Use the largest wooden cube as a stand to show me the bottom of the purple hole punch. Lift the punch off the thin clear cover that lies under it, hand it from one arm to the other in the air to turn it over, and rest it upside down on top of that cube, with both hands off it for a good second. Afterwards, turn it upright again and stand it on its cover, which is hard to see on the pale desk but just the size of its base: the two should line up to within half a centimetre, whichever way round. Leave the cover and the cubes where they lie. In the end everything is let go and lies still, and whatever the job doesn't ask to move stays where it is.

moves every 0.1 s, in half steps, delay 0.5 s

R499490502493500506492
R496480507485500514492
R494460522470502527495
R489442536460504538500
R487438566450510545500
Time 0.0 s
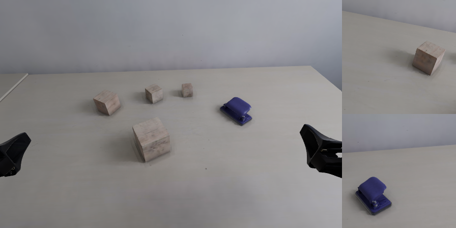C545 R572561298505521598600506494100 L417565298496528596599485508100

R485444589441516549500
R481466615436524548500
R481486629433530543500
R480518634435534534500
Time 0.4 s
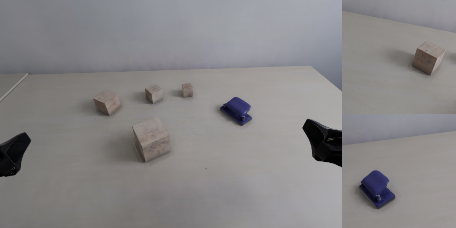C545 R571558300503533594599513492092 L417565298496528596599485508100

R478540634439534527500
R476564627443536520500
R474580619446536515500
R475594606451538509500
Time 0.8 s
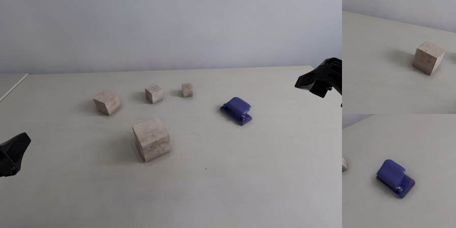C545 R568550315498563578590534475092 L417565298496528596599485508100

R474604596452536505500
R477606577459534501500
R480604563464530497500
R485582543472524495500
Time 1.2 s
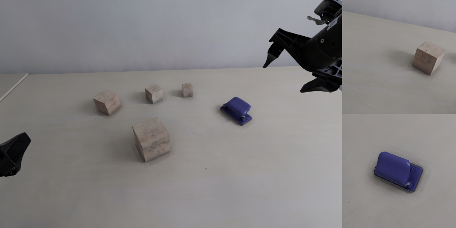C545 R564558338498586550577533445092 L417565298496528596599485508100

R489564530480518495500
R495532514488510495500
R502512506495506497500
hold
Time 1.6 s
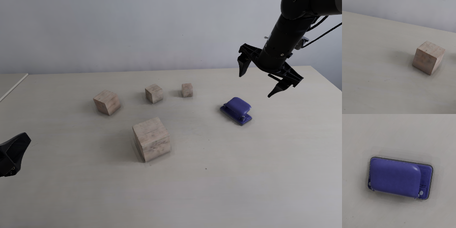C545 R559575354503597525562518424092 L417565298496528596599485508100

R504496501
R504496501
R504496501
R502498501
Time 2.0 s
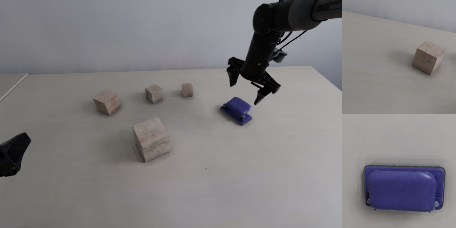C545 R557586358506599514555509417092 L417565298496528596599485508100

hold
hold
hold
hold
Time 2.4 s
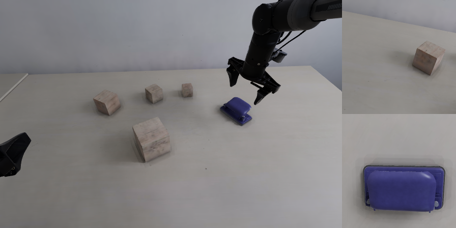C545 R557586359506599514555509417092 L417565298496528596599485508100

hold
R499520502496498499500
R499538504489498497500
R502566506487498497500
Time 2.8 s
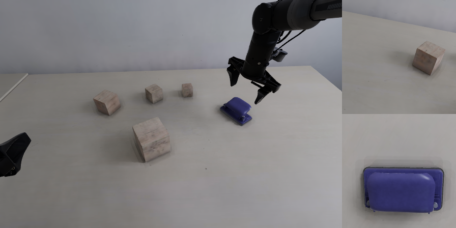C545 R557586359507599514555508417092 L417565298496528596599485508100

R503582505487498497500
R506578507493498498500
R507564511
R505536511
R503518505
R504508499
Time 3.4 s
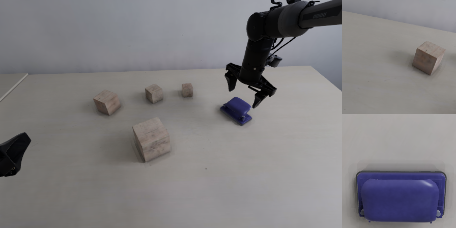C545 R557591359508599509555504416092 L417565298496528596599485508100

R504506499
R504504499
hold
hold
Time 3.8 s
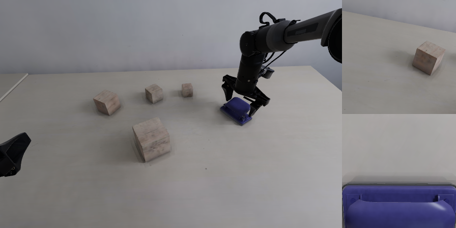C545 R557602360509599505556499417092 L417565298496528596599485508100

hold
hold
hold
hold
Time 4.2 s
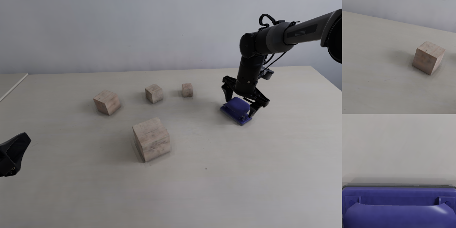C545 R558603360509599506556500417092 L417565298496528596599485508100

R500500500501500502466
R500498500501502502466
R500498500500502500480
R499500498500502500486
R499500498500502500486
R498500499500500500486
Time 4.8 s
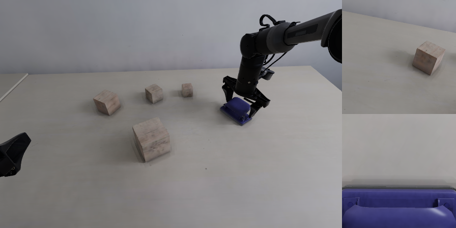C545 R558603360509599506556500417085 L417565298496528596599485508100

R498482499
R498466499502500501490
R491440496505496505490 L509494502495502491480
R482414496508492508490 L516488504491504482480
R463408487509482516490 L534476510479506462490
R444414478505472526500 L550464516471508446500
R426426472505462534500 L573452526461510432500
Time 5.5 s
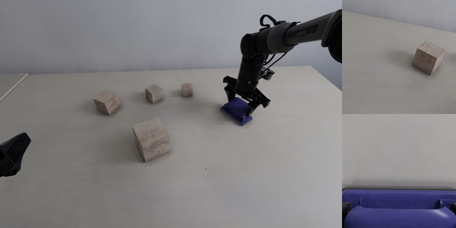C545 R558603360509599506556500417072 L417565298496528596599485508100

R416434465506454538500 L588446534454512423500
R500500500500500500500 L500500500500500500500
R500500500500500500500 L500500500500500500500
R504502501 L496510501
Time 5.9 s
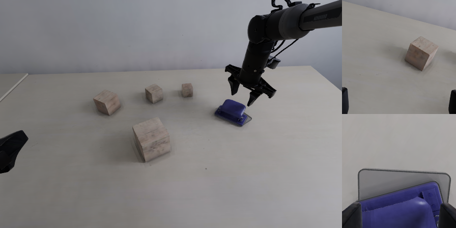C545 R556591359503599511560507420059 L420563299502535594596475508080

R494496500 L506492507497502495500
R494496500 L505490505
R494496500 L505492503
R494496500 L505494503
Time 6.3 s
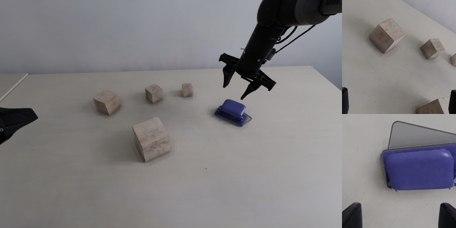C545 R548583356489599513568517429058 L427558301515546588587452509080

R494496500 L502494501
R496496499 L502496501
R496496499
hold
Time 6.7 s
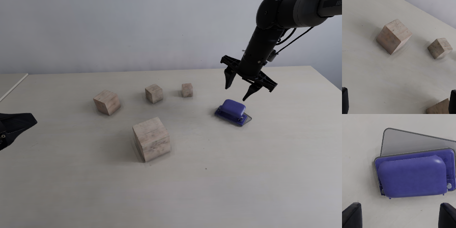C545 R549584356491599512568516428058 L427559301515546588588454510080

hold
hold
hold
R502514501497494497534
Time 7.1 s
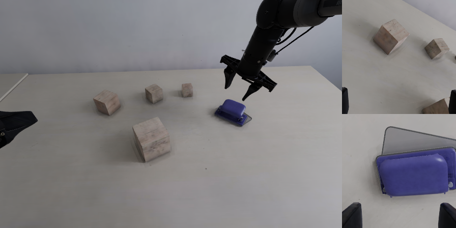C545 R549584356490599513568516429058 L427558301516546587588453509080

R505526503495486491534
R510552506492476486520
R513574509487468481500
R511582509487472483500
R509578510488480487500
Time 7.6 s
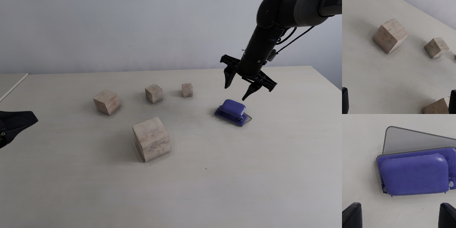C545 R549583356490599513568516429058 L428558301516546587588453509080

R505562509491490490500
R503550510492496494500
R502530508497498495500
R502518508
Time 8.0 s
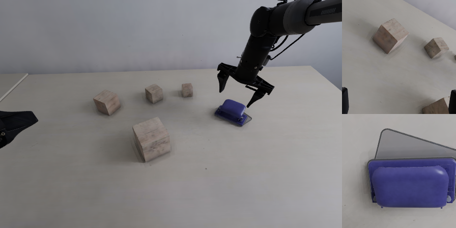C545 R550591357494600507577509437091 L428558301516546587588453509080

R502508508
R500506506
R502506506
R502506506
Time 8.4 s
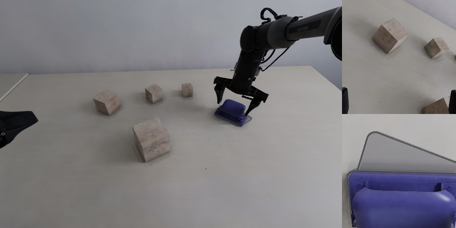C545 R550601357497600500581502441091 L428558301516546587588453509080

R501506504
R501504504
hold
hold
hold
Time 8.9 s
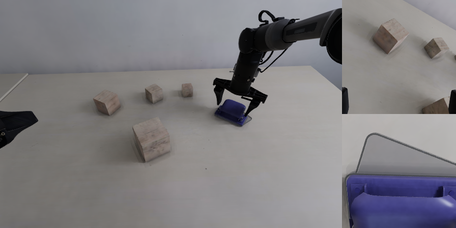C545 R550602357498600500581501442091 L428558301516546587588453509080

hold
R506502500
R513504503
R511504501500500500467
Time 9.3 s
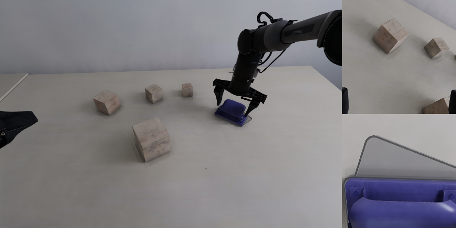C545 R550602358499600500581501442091 L428558301516546587588453509080

R508504500500500500467
R508502500500500500480
R508504498498500501486
R508504498498500501486
R508502498500500500486
R506502498
R506504498
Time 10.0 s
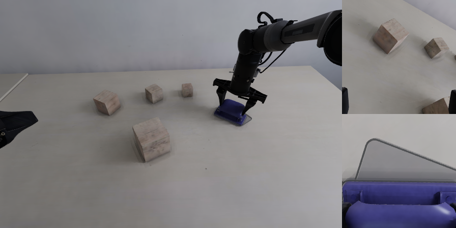C545 R551602358499600500581501442072 L428558301516546587588453509080

R504484499502500501490 L509494504494500493500
R502466499507500502490 L519488509490502484500
R492438494510496508490 L540478518478504466500
R478408489516490512490 L559470526471506454500
R452402482517478526490 L584460535461508440500
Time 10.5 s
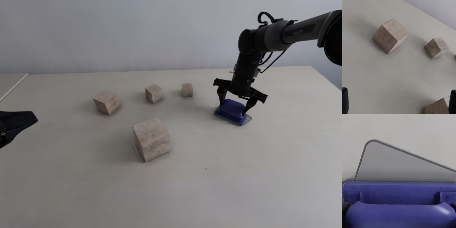C545 R551602358499600500581501442072 L428558301516546587588453509080

R430410471514468536490 L603454543453510432500
R409418462513456546490 L615450550448512429500
R395420458515450554490 L620450554445512428500
R385404459523444562490 L625452557446512430500
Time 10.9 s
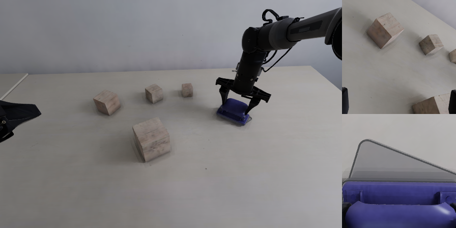C545 R552599357498600502582503443072 L431555304521551583583445512080

R379390458530442566490 L628454559444512432500
R382372463543444567490 L628456561443514435500
R389360466552446569490 L628458561443514435500
R401348473561454566490 L628460561443516435500
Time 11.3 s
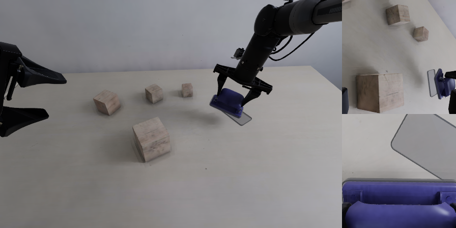C545 R543587353478597507588523459072 L447547312546558567559424526080

R413340476567460565490 L628462561443516437500
R430340480570470560490 L617470557447516442500
R443342482571476555490 L607474550452516445500
R461366486558484544490 L584480535461512457500
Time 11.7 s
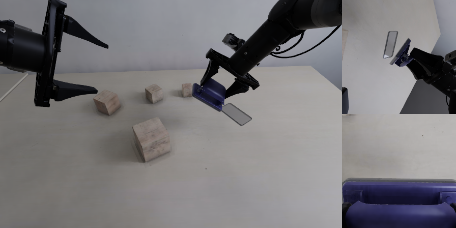C545 R526572348444582511582557493072 L467541324570555545531419550080

R472388487547490535490 L565482524470510467500
R482424486527494524490 L539486508482508480500
R486448485514494515490 L522488496491506488500
R488462487507496511490 L511490489497506495500
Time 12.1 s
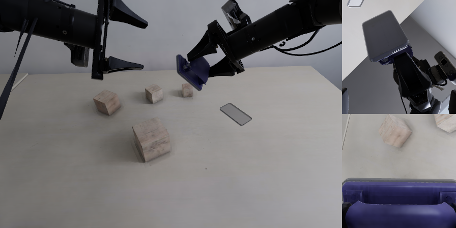C545 R514552346418554521557575532072 L486537337589538526509431572080

R490466486505496509490 L509490487499504496500
R490466486505496509490 L507490488
R490466486505496509490 L507492488
R491470488504496507490 L505494488
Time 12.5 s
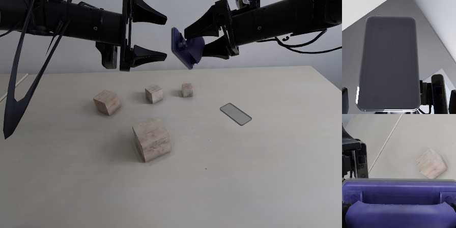C545 R511540346411536527545573551072 L495536343595526519500442581080

R494482491502496506490 L504496491
R495490495 L502496493
R498496499 L501498496
hold
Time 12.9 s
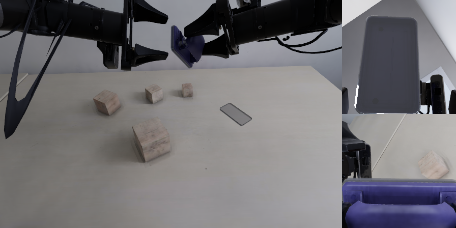C545 R510538346410534528544573552072 L496535343595525518500442582080

hold
hold
hold
hold
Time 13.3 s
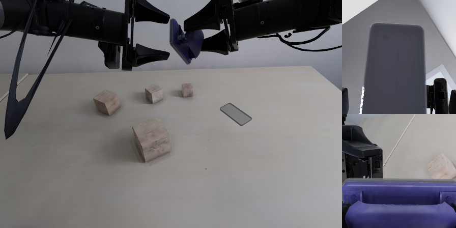C545 R509536344409531526541574553072 L497535342595525517500443582080

hold
hold
hold
hold
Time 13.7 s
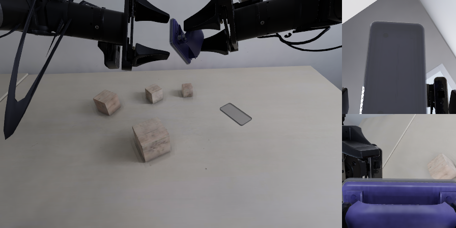C545 R509536344409531526541574553072 L497535342595525517500442582080

L507508504501502502500
L517516510503504503500
L535522513503504503500
L548524518505502503500
L547522520
L541516522
L524510520
L511506518
L502504516
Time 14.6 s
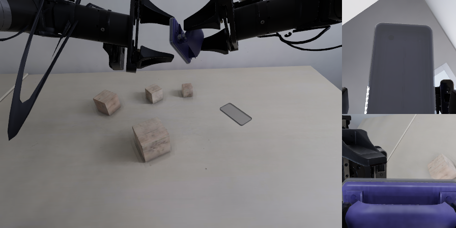C545 R509535344409531526541574553072 L500536342596525514503443582080

L500504516
L500504516502498501463
L499504513502498501463
L498502507501498502478
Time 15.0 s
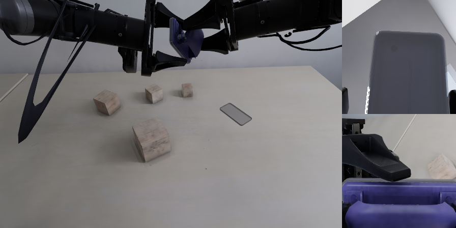C545 R509535344409531526541574553072 L506539342596525514504442581080

L499504502501500502487
L499504502501500502487
L499504502501500502487
R500500500500500500520 L499504502
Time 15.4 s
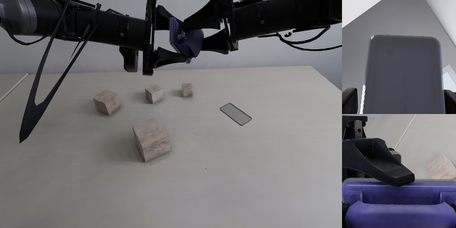C545 R509535344409531526541574553072 L507539344596525515503441581062

R500500500500500500520 L499504502
R500500500500500500514
R500506500 L499492498
R513500494499504496500 L499490498
R525496491501508496500 L501492498
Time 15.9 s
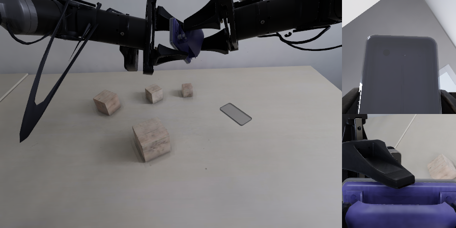C545 R509535344409531526540574554075 L507539344596525515503441581058

R544488480502514493500 L498500494509502504490
R561486471504518493500 L494508493519502509490
R559488472502518493500 L486526487539508521490
R551496474500516492500 L481540482553512529490
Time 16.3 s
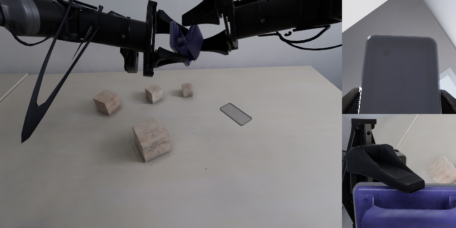C545 R509534345408530527540574554091 L507541344595527515504441581058

R533510485498510492500 L474548474571520539490
R519518493496506493500 L469552471580526545490
R510520497497502495500 L464554468587532547490
R508520500495502495500 L464554466588538549490
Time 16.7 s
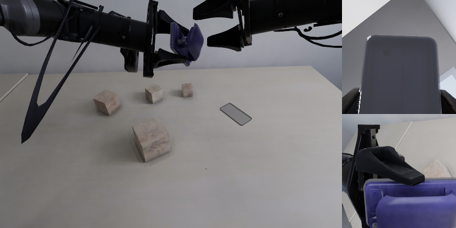C545 R516530342411530534545572553091 L507542344594529515507437577058

R508520500495502495500 L461554465588542551490
R506520500497502495500 L460552465586544551490
R504516499 L458550466584548552490
R504510501 L456548466583552552490
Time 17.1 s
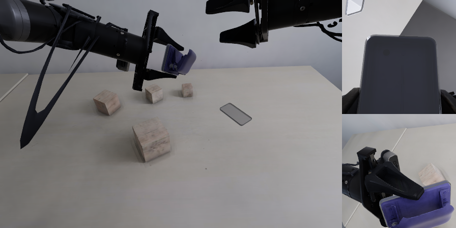C545 R520528339413531538548571552091 L501551341588543518530417547058

R503506503 L456546468581556553490
R503502503 L454546469579558553490
L459552472569554548490
L465556476559548540490
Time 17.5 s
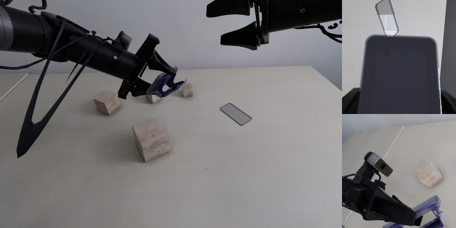C545 R521529339413533538549571551091 L495560336579557522559419496058

L479554485536530526490
L490550492518514514490
L499530496507504502490
L501518498
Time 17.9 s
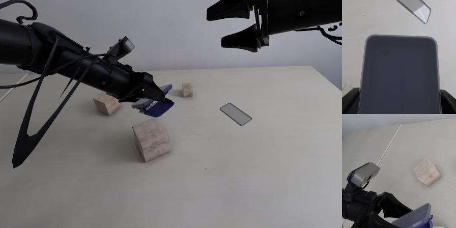C545 R521530339414533538550571550091 L487569331569568525568451446058

L501508496
L501506496
L499506496
L499506496
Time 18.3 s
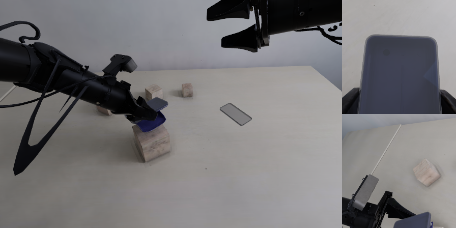C545 R521530339414534538550571550091 L483577328564572528562473427058

L499504496
L499504498
hold
hold
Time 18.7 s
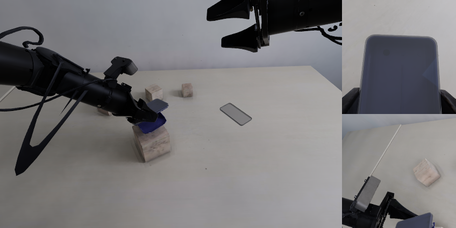C545 R521531339414534538550570550091 L484578328564572528562474426058

hold
L500510494
L499522488498498501490
L498526486
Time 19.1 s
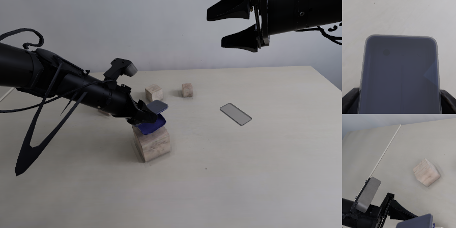C545 R521531339414534538550570550091 L483578328564572528562473427058

L499526490
L501520496
L501516498
L501508498
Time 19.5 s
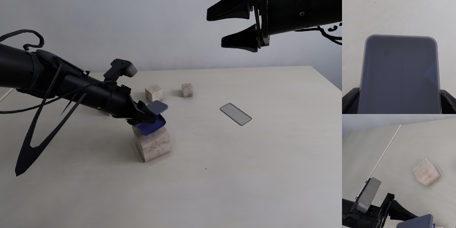C545 R521531339414534538550570550091 L483579328564572528563473427058

L501508496
L501510496498502501523
L499508496498502501523
L498508494498502501515
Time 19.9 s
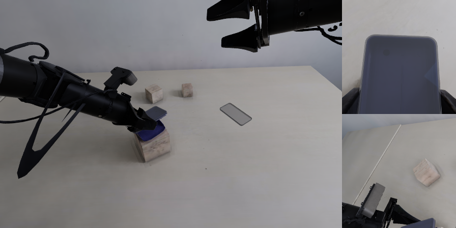C545 R521531339414534538550570550091 L483583327563572529564473428058

L498508494
L492496492
L485482492
L471460485
